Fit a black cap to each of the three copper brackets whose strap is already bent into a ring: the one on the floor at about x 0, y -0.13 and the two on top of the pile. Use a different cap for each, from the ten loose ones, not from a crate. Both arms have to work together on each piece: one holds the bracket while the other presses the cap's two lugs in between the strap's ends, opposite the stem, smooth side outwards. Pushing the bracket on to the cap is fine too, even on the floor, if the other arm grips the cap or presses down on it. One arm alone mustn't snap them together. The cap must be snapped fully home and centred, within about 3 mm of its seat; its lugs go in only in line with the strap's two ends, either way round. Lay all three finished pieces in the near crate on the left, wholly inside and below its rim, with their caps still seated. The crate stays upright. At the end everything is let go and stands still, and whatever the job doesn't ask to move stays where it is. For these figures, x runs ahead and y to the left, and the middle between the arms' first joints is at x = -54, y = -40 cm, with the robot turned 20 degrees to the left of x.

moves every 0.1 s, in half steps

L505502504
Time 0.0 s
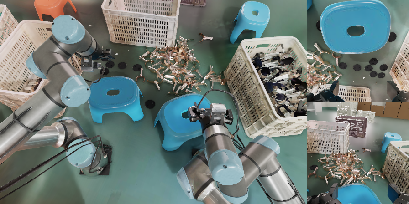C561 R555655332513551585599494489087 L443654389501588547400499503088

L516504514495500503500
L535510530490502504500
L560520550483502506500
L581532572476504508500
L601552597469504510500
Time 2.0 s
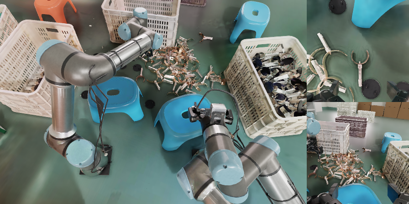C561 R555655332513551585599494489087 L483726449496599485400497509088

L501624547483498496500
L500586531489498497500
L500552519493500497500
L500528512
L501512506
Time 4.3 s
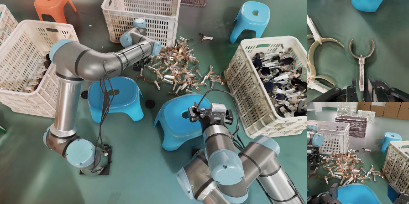C561 R555655332513551585599494489087 L482746452498598480400500507025

L500546488
L501536490
L501534490
L501532490
L501526490
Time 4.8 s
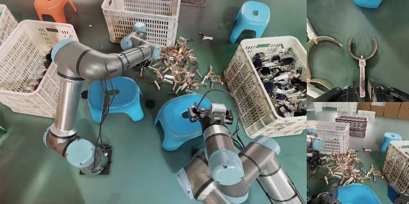C561 R555655332513551585599494489087 L482752451498598480400500507024

L500520493
L501514494
L501508494500500500476
L501506497500500500476
L501504497500500500476
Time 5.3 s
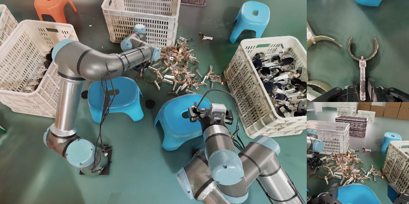C561 R555655332513551585599494489087 L482753451499598480400500507019

L501502497
L501502497500500500488
L501502497500500500492
L501494497500500500492
L501484497498500501492
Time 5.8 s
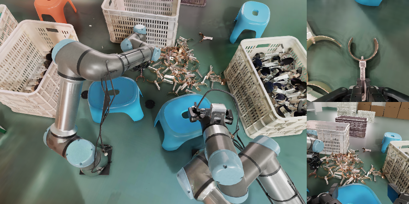C561 R555655332513551585599494489087 L482754450499598481400500507009

L501476497
L500466500
L500458504
L500454504
L500454504
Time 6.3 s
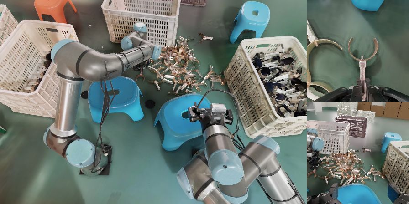C561 R555655332513551585599494489087 L482750450498598479400499507009

L499456503
L499464503
L499474503
L500482504
L500488504
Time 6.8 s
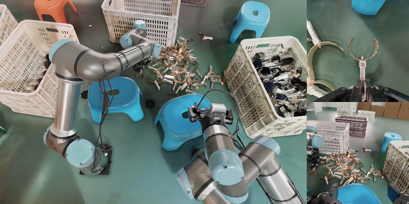C561 R555655332513551585599494489087 L482746450498598479400499507009

L500490504
L499492503
L501494502
hold
hold
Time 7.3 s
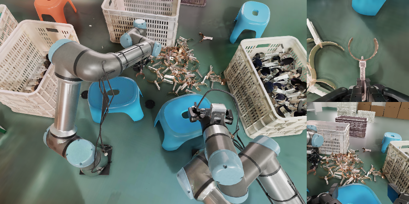C561 R555655332513551585599494489087 L482745450498598480400500507009

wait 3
L498500501
L498498501500504500492
L497492502499508498492
L495486503498514497492
L492478505499520494492
L491470508499526494492
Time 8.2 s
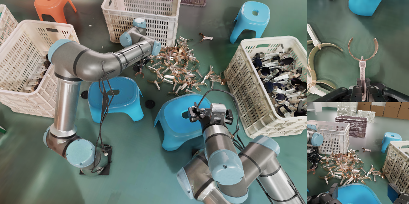C561 R555655332513551585599494489087 L482744451498598479401500511009

L489462509497532492492
L486454511496538490492
L484448512495544489492
L481440512494550487492
L479434511495554484492
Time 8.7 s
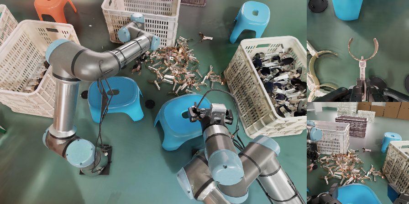C561 R555655332513551585599494489087 L480738452499598478405505530009

L477428512494558483492
L474424511494562483492
L473418510494566480492
L469414507493568478492
L468410506493570478492
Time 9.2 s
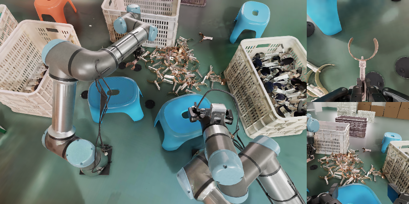C561 R555655332513551585599494489087 L475725454500597475422516560009

L464406503494574475492
L463402502494576475492
L460400499495578473492
L458398498495578473492
L456396494495578470492
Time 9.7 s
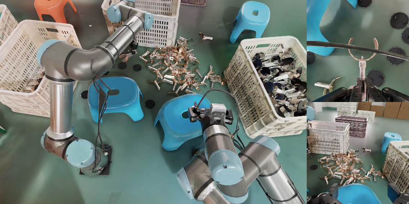C561 R555655332513551585599494489087 L470711454502596471454527585009

L457394492495578470492
L455394488494578468492
L455394485496578467492
L455394481496578467492
L454394479498578466492
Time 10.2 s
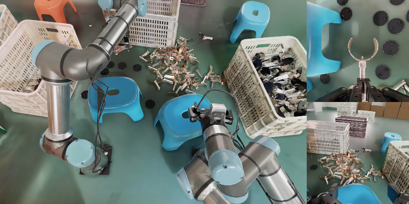C561 R555655332513551585599494489087 L463695453505594467497533594009

L455396477498576466492
L455398474499574468492
L456402471500572467492
L458404470500570467492
L456408468500566467492
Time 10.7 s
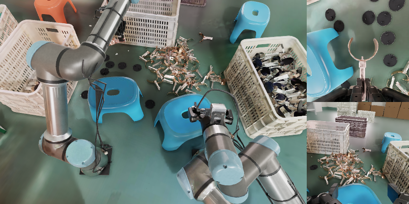C561 R555655332513551585599494489087 L456680449508593464538531587009

L458412467500564469492
L461418468501560471492
L464424468501556471492
L466428469502552473492
L469434470501548476492
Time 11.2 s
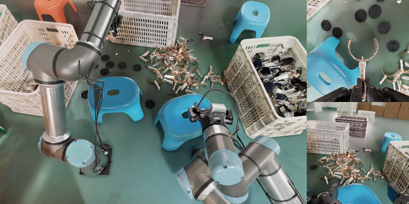C561 R555655332513551585599494489087 L450668444511591461567523571009

L472440470502542477492
L476448473502538480492
L478454476501532483492
L483462480500528486492
L486470485500522488492
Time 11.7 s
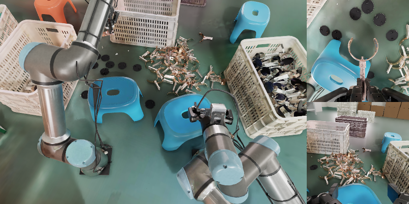C561 R555655332513551585599494489087 L447661441512591459580515558009

L491478489501516490492
L493488493500510493492
L497494495500506496492
L499496498
hold
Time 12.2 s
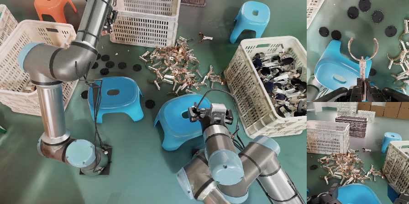C561 R555655332513551585599494489087 L445658440513590459585512552009

hold
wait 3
L500504500
hold
hold
hold
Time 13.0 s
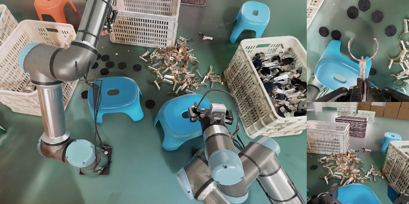C561 R555655332513551585599494489087 L446658439513590459585511552009

hold
hold
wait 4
R497498502
R488494507497498499500
R474488519496494498500
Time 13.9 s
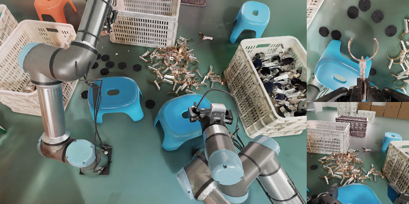C561 R554655332512552585599493489087 L445658439513590459585512552009

R456480535493490497500
R435474550490486495500
R413470569487482494500
R392466587484478493500
R374466607483474492500
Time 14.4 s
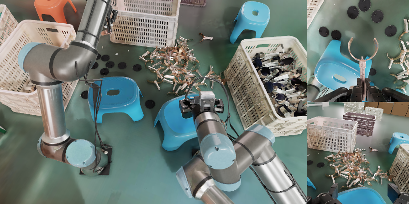C561 R544651340507556583600490497087 L445658439513590459585512552009

R354470629480470491500
R338478649480466491500
R323490670479464492500
R313506691479462492500
R354510651482470495500
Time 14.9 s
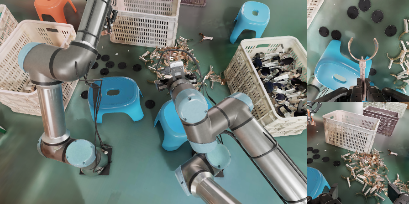C561 R522648359498563577598487514087 L445658439513590459585512552009

R349526666483468496500
R342544682483466496500
R326566708483460496500
R361558670487468499500
R356580685487466499500
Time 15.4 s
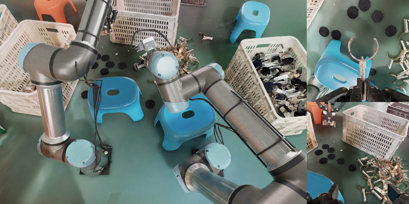C561 R496654389485571569593487534087 L445658439513590459585512552009

R355604695486464500500
R386588657490472499500
R380616674488468500500
R378640685489466502500
R404618648492472503500
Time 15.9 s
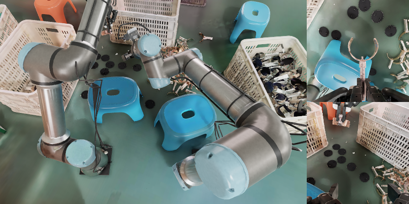C561 R477670415474575561586489550087 L445658439513590459585512552009

R401644659490470504500
R403668662492468505500
R424638628493474504500
R424662635494472506500
R428680633494470506500
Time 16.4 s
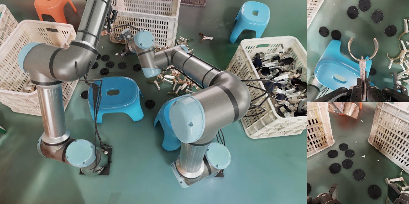C561 R464692437464577553578493563087 L445658439513590459585512552009

R430704636495468508500
R447664604497474507500
R454672595497476507500
R462672586497476507500
R465676579497476507500
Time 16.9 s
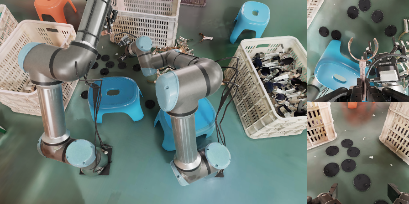C561 R456716453455576546569497572087 L445658439513590459585512552009

R469672571498478508500
R475656558500480507500
R483630544500484507500
R489596531500488504500
R493562519499492503500
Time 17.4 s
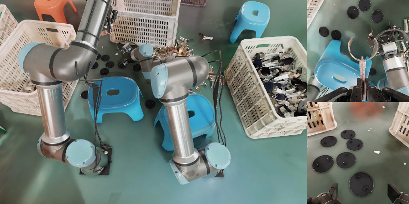C561 R451740462448575541561500579087 L445658439513590459585512552009

R497536511
R499520506
R499510503
R499506503
hold
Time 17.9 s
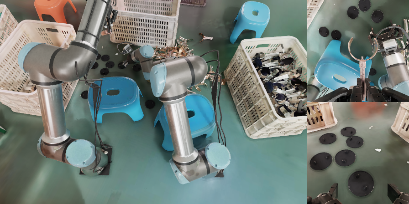C561 R451743463447575540560500580087 L445658439513590459585512552009

hold
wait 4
R495504503
R490512506
R485518510
R481524512
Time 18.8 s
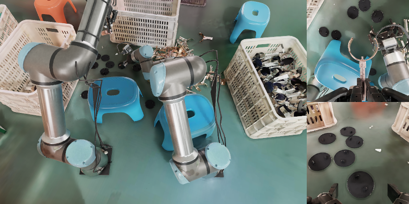C561 R450745464446575539559500580087 L445658439513590459585512552009

R478528514
R476530515
R476532515
R476532515
R477534517
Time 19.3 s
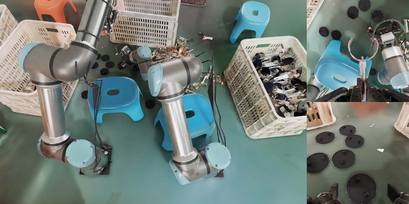C561 R447749466446575539559500580087 L445658439513590459585512552009

R477534517
R481526512
R485524510
R488524507
R490524506
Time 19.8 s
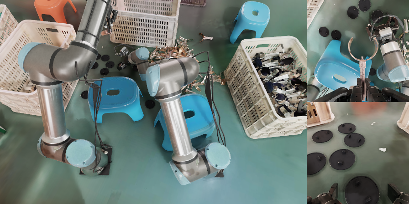C561 R444753468446575539559500580087 L445658439513590459585512552009

R492526505
R493520504
R495514503
R497508502500502500460
R498504501500502500460
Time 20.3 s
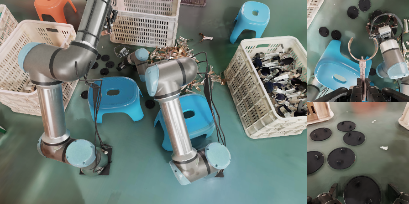C561 R443756469446575539560500580087 L445658439513590459585512552009

R500502500500502500460
hold
R499500498500500500460
R500504496499500498460
R501504494499500498460
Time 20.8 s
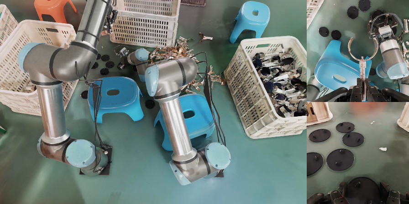C561 R443755469447574540560500580064 L445658439513590459585512552009

R501504494499500498460
R501504494
R501504494
R501504494
R501504497
R501500497
R501496497
R501492497
R501488497
R501480497
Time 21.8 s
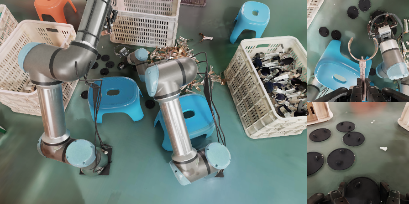C561 R443755469447575540560500580064 L445658439513590459585512552009

R502474499
R500466500
R500462500
R500460500
R500460500
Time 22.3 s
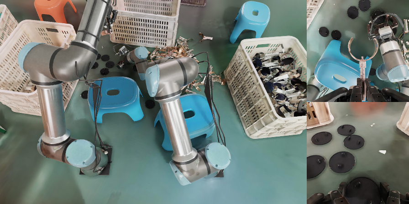C561 R443751469447575540560500580064 L445658439513590459585512552009

R500468500
R500476500
R500484500
R500488500
R500492500
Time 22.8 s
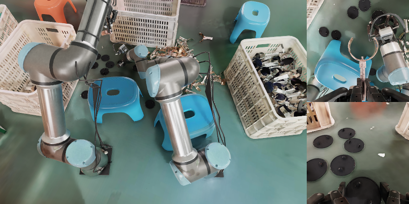C561 R443748469447575540560500580064 L445658439513590459585512552009

R500494500
hold
hold
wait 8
R496484505505496504490
R482430516520484513490
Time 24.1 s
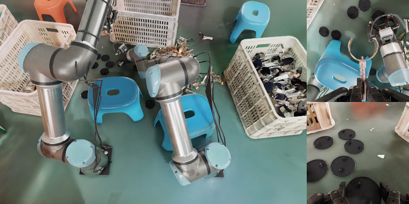C561 R443747469447574540560499580064 L445658439513590459585512552009

R465352524545468526490
R456266523573450537490
R462286519565456532490
R467238500586446536490
R477214474599440534490
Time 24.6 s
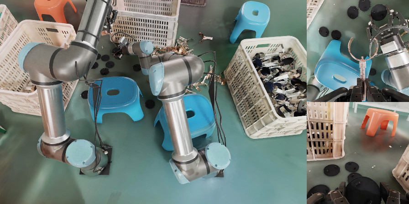C561 R437719472427551546543482588064 L445658439513590459585512552009

R485266472583450526490
R496258448590448524490
R503282434588454520490
R507318436576460516490
R509370450556472510490
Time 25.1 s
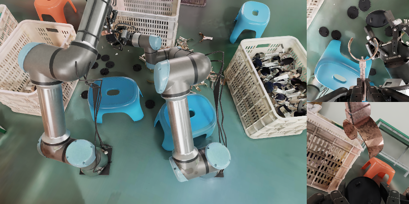C561 R436685465411520541525447581064 L445658439513590459585512552009

R507418465535482507490
R504454481520492502490
R504474491510496501490
R502484496
R501490497
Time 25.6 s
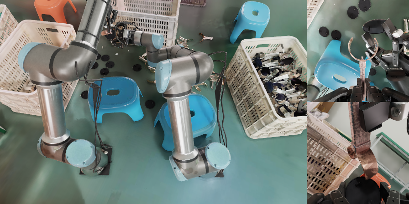C561 R437678461409514538521438576064 L445658439513590459585512552009

R502492499
R500496500
hold
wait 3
R494494499501504502490
R489488497504506502490
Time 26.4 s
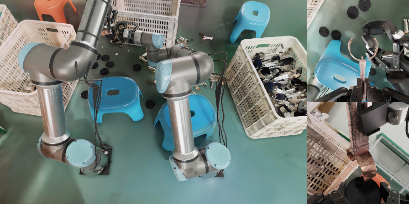C561 R437677461409514538522438575064 L445658439513590459585512552009

R482482495505506504490
R476478492505506504490
R472476489
R469476489
R474480488
